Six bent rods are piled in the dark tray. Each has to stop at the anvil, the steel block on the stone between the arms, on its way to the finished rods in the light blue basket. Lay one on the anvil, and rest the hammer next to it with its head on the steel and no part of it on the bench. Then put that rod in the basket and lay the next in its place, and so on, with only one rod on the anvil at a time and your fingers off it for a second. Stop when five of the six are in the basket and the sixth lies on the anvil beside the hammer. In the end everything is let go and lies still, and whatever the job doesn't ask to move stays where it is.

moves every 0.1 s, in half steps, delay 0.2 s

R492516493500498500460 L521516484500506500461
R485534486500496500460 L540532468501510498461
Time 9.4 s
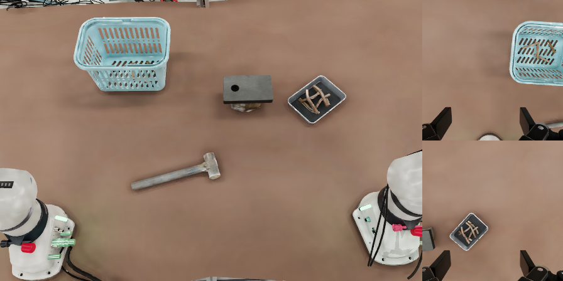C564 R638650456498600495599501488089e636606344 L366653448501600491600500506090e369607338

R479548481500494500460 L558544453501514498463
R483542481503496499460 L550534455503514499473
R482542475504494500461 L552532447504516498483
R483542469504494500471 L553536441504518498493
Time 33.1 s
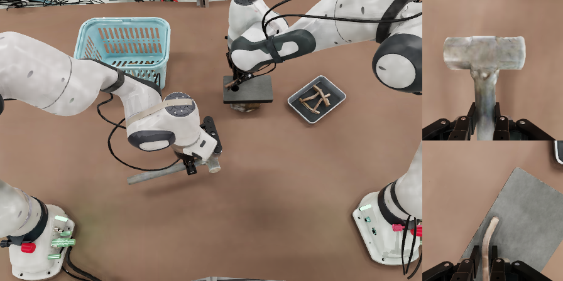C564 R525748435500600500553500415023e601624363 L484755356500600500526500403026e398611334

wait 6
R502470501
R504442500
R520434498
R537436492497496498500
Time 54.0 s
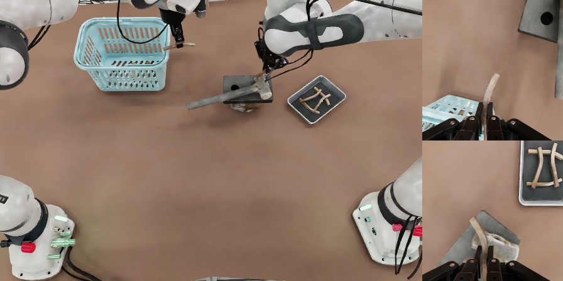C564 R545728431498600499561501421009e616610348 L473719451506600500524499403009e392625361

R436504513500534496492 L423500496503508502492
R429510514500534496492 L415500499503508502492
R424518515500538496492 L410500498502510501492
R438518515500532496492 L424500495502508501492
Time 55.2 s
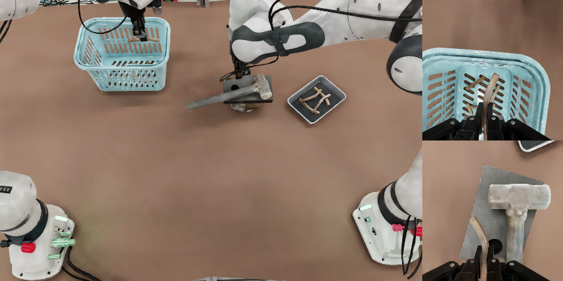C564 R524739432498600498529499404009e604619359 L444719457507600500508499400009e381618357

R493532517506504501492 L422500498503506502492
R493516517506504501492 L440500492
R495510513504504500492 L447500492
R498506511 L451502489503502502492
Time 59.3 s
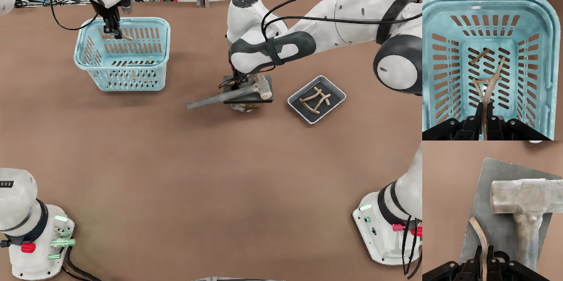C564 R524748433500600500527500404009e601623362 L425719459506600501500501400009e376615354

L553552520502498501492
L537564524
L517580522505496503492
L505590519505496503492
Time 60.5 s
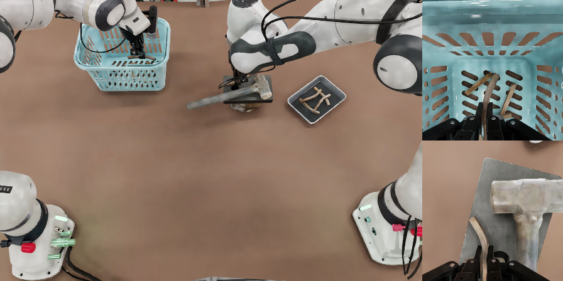C564 R524748433500600500527500404009e601623362 L438750462508600500499500400009e380629369

L496544500
L496526500502496504492
L496520500502496504492
L495516501504498505492
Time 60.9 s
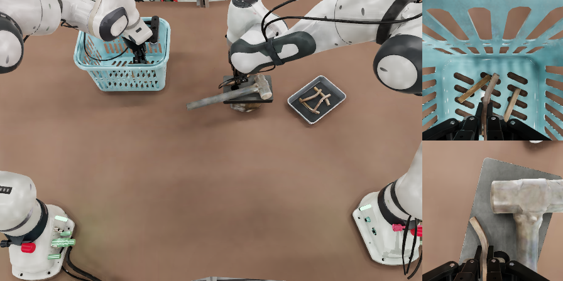C564 R524748433500600500527500404009e601623362 L438760462508600500499500400009e381633373

L495516504505498503492
L496518502505498503492
L494518499502498504492
L492516493
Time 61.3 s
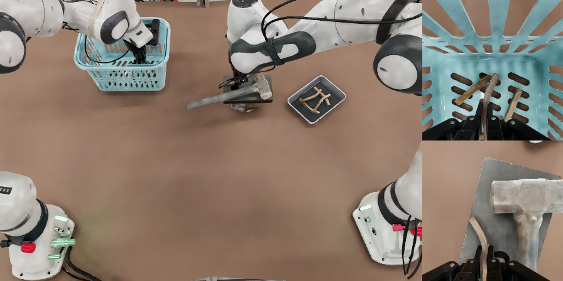C564 R524748433500600500527500404009e601623362 L438762462508600500499500400009e381634373

L492514490500498504492
L494508494
L493504496
L494500499501496505492
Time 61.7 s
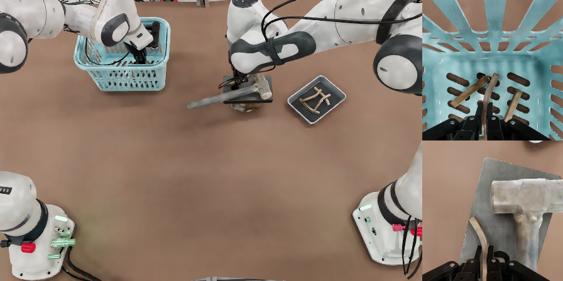C564 R524748433500600500527500404009e601623362 L438765461508600499499500400009e381635374

L494498499502496504492
L494498499
L494498499
L494498499
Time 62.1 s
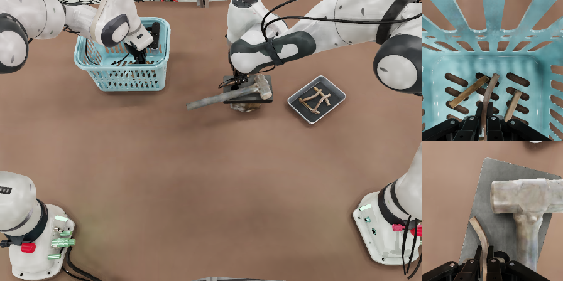C564 R524748433500600500527500404009e601623362 L438765461508600499500499400009e381635374

L497498498
L498498496
L500498496
L500498496
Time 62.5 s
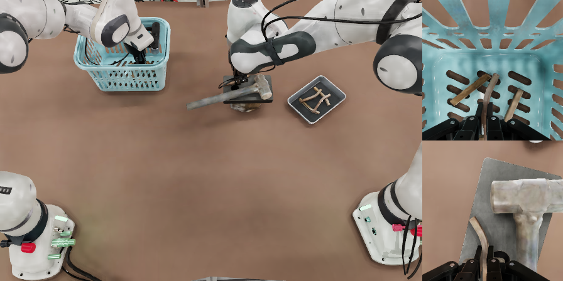C564 R524748433500600500527500404009e601623362 L437765462506600500501500400009e381635374

L500496496
L499496497
L499496497
L499496497
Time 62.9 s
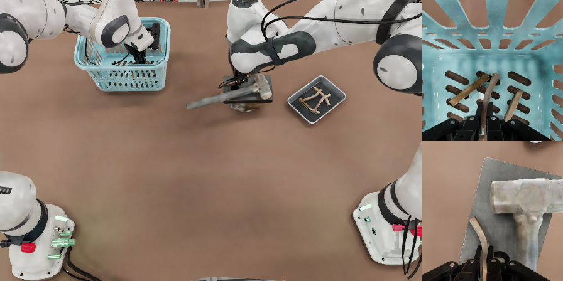C564 R524748433500600500527500404009e601623362 L437765461506600500501500400009e381635374

L499496497
hold
hold
hold
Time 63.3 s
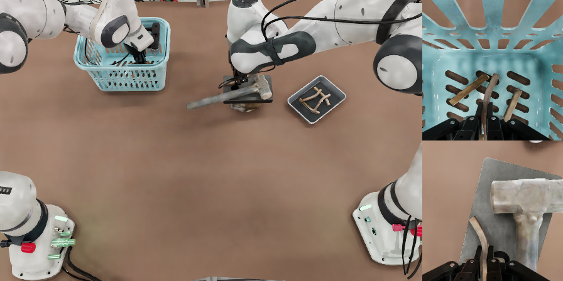C564 R524748433500600500527500404009e601623362 L437765461506600500501500400009e381635374

hold
hold
R500500500498500499520 L499500502500500500514
R500500500498500499520 L499500502500500500513
R500500500498500499519 L499500502500500500513
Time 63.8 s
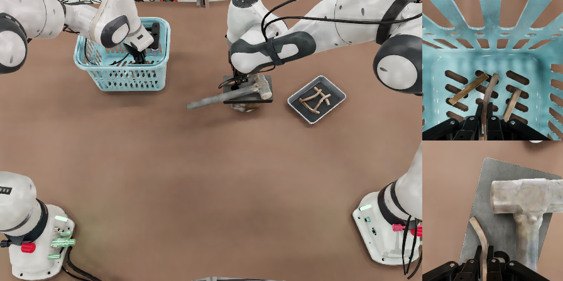C564 R524748433500600500527500404009e601623362 L437765461506600500501500400009e381635374

R502500501500500500510
R502498504
R502498504
R502498504
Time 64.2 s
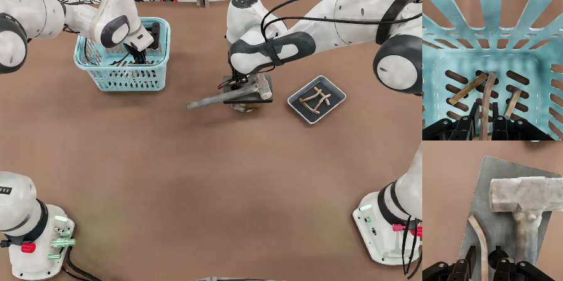C564 R523748432500600500527500404029e601623362 L437765461506600501501500400022e381635374

R502498504
R502498504
R502498504
R502498504
R502498504
R502468501 L502456501
R500440500 L502412501
R501432498 L501386498499502502506
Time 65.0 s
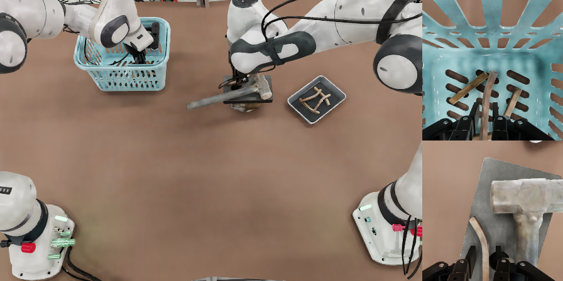C564 R524748433499600500527500404029e602623362 L437764461506600501501501400022e381633373

R504430493 L497376494497500501506
R507438488 L499382490496500500505
R514450485 L501392487
R516458484 L502400485494500499500
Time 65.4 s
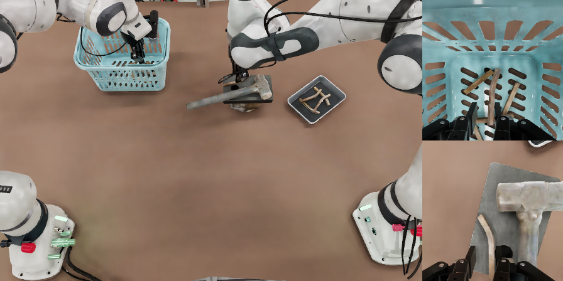C564 R523741435499600502527502404029e603621361 L437748463505600503501503400028e380628368

R519462483 L504402486495500497500
R530460481 L508404486493500496500
R540458479495498497500 L513406487493498496500
R561458476 L531420483493498496500
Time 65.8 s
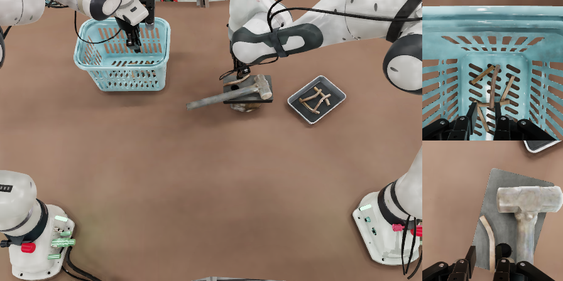C564 R524738435499600502527502404029e604620359 L436734462504600504503503400028e380622363

R577458471497496498500 L547434479493498496500
R586466469 L571456470493496496500
R588470466497496498500 L589470467493494496500
R580476466 L596480466493494496500
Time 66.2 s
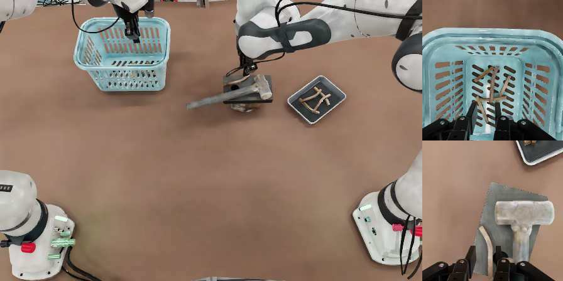C564 R531735436499600501528501404029e607617357 L439722461504600504504504400028e380619359

R577480469500496500500 L599488466493494496500
R573482471 L600494468493492496500
R572484473501496503500 L602500472493492496500
R573484475 L604506473494492499500
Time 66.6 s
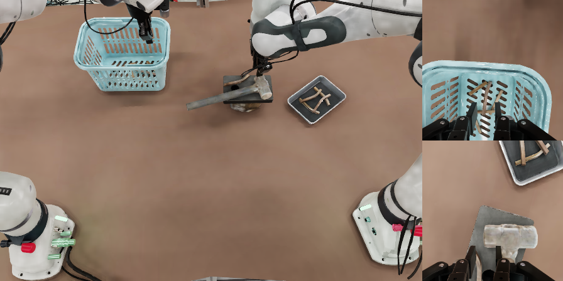C564 R543734433501600499531499405029e613613353 L454719456505600504507504400028e384619358

R572486477501496503500 L605508476494492499500
R572488477 L604510478494492499500
R569490478502496501500 L602510481496492500500
R567494477 L602512481496492500500
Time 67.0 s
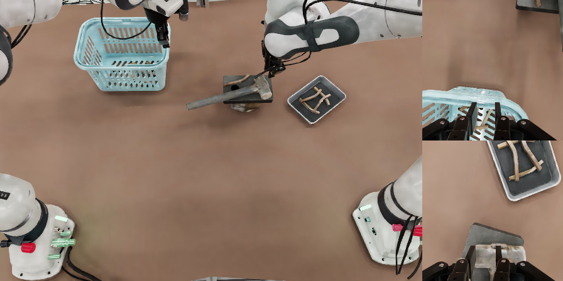C564 R553734432501600498533498405029e617610349 L468718450506600503511503401028e389621359

R564496478502496504500 L602514481495492501500
R563500479 L602518481495492501500
R565502480502496504500 L601520483496492502500
R565504480 L602522484497492501500
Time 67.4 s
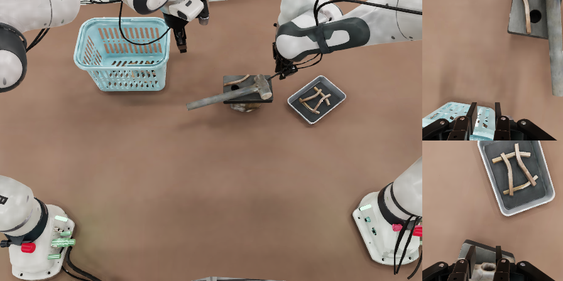C564 R561735431501600498534498406029e619609347 L481719446506600503515502401028e395624360

R562508481503496502500 L601524483497492501500
R561512480 L601524483496492502500
R558514481502496501500 L600524485496492502500
R558516481 L601524486496492502500
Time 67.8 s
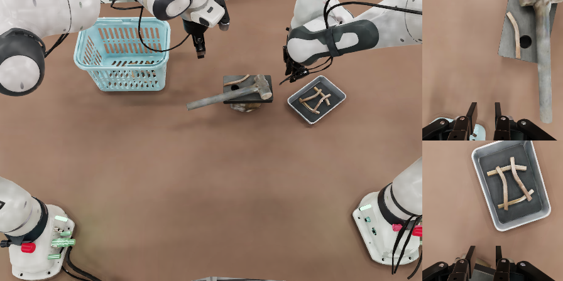C564 R571739430501600499536499407029e622607345 L496721441506600503519502402028e403630362

R557518482502496504500 L602526484497492501500
R553516485 L597526485499494502500
R541508485 L574522493
R534504485 L566520495
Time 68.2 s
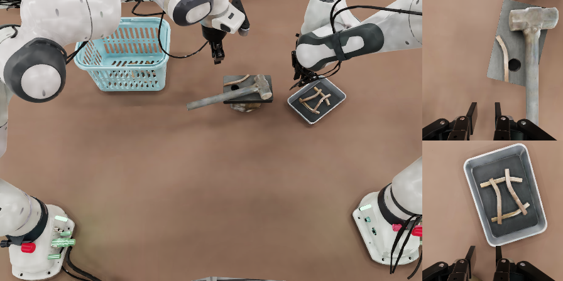C564 R579744429501600499538498408029e623607345 L510724437506600503523501403028e411637363

R526500487502498501500 L558516497499496502500
R523498488 L552514498
R522498490 L547514495
R521498492 L542514495
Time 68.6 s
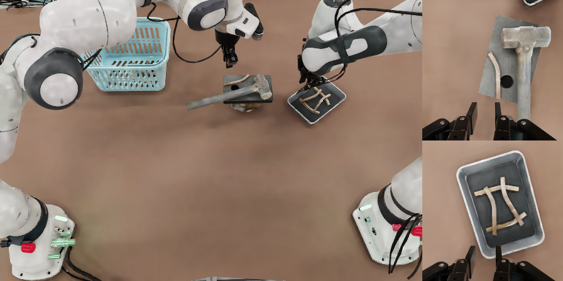C564 R584747428501600498539498408029e624607345 L517725436506600503524502403028e416643363

R520496493 L537514496
R518496492 L533514496498498503500
R516494493 L530512497
R516494493 L530512497
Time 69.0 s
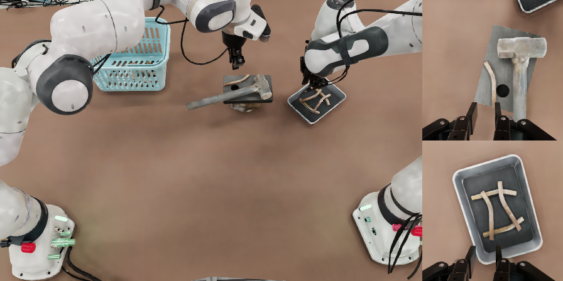C564 R586748428501600498539498408029e625607345 L522726435506600503525502403028e420647363

R513494494 L531512495
R510492494 L524512495
R508492495 L518510497
R506490494 L513508498
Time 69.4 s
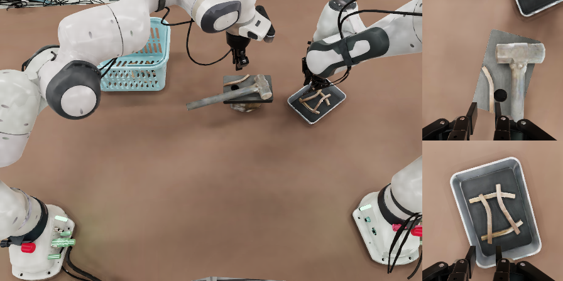C564 R588749428501600498539498408029e625607345 L525727434505600503526501404028e423651363

R506490494 L510508499
R505490496 L509506496
R505488496 L509508496
R505488496 L510506494
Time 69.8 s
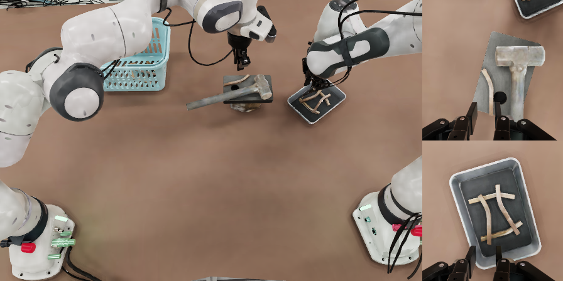C564 R588749428501600498539498408029e625607345 L525727435505600503527501404028e424653363

R503490495 L508504498
R500492496 L504500500
R498496496
L498498503
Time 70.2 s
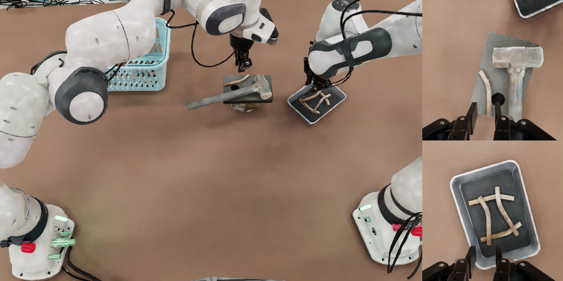C564 R589748427500600499539499408029e626607344 L527728434504600503526501404028e426655362

R497502498
R496504500
R497502501
hold
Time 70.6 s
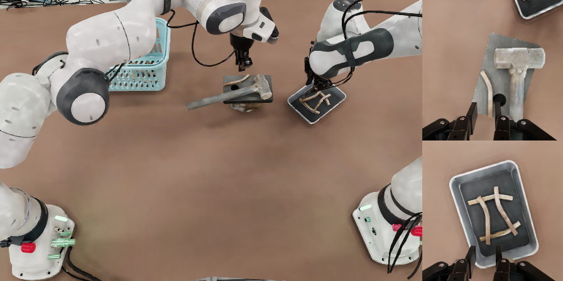C564 R589748427500600499539499408029e626606343 L527728434504600503527502404028e426656362

hold
hold
hold
hold
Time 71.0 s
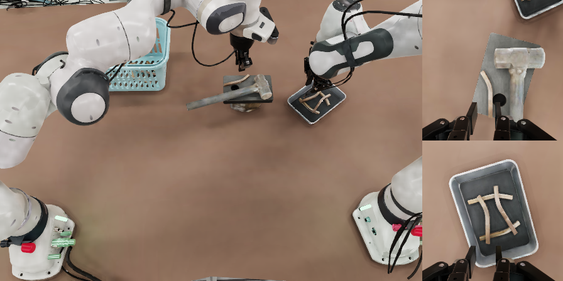C564 R589748427500600499539499408029e626606343 L527728434504600503526502404028e426656362

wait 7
L502498497
L502498497
R508530510502498501500 L503522499499498497500
R519556518 L503546502
R527574521502498501500 L506560506502496497500
R527580514 L506568506
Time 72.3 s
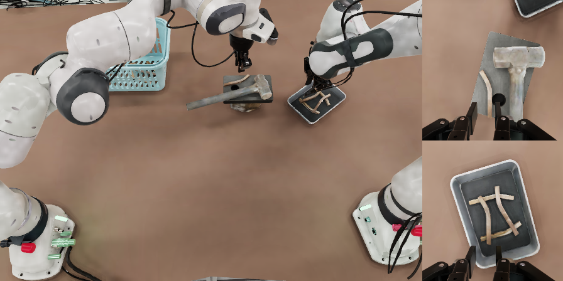C564 R589749428500600500540500408029e625607344 L526729434504600502526501403028e426656363

R518574508 L506568506
R511560504 L504562505
R507546504 L505552508503494499500
R506528506 L505534508504494500500
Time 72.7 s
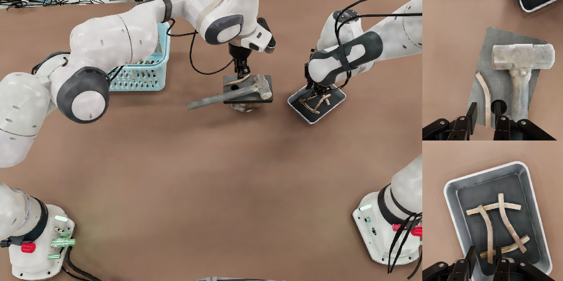C564 R592760430500600501540501408029e623610352 L527739434505600501525500403028e425657364

R504522505 L506526510505494499500
R503520506 L506524510505494499500
R503520506 L506524510505494499500
R503520506 L504524509504494500500
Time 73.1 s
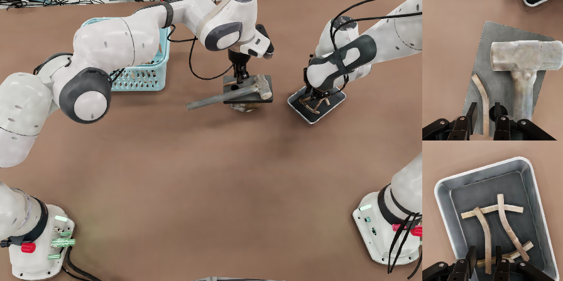C564 R593765429500600501540501408029e621612357 L526745433505600501526500403028e425659365

R503520502 L502522508504494500500
R505518499 L499522506503496502500
R506516497497500501500 L499518506503496502500
R505510499 L500514507503496502500
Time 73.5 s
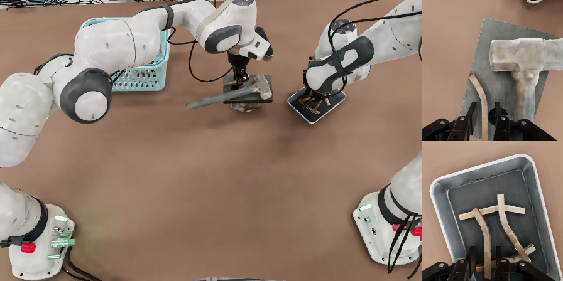C564 R593768429500600501540501408029e621613358 L526747433505600500526499403028e425659365

R504506500 L502510508504494500500
L502506508504494500500
L501506510504496500500
L501506510504496500500
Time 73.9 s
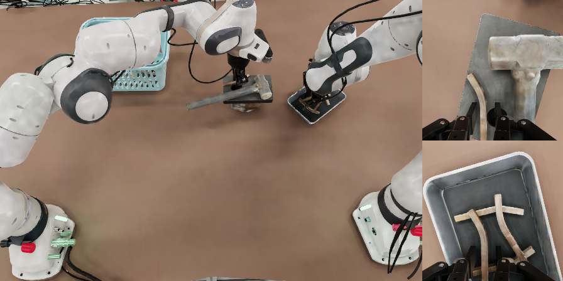C564 R593769429500600500540500408029e620614359 L526748433504600500526499403028e425660365

L502506508504496500500
L502506508
L501506505
R497500498 L500506504
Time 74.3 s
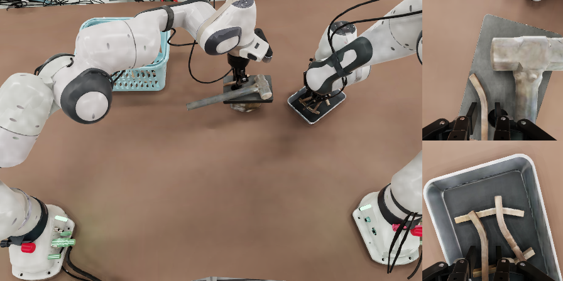C564 R594769429500600500540500408029e621614359 L526748433505600501528499404028e425660365

R495500497 L501506503
R497500498 L501506503
L501506503
L501504503
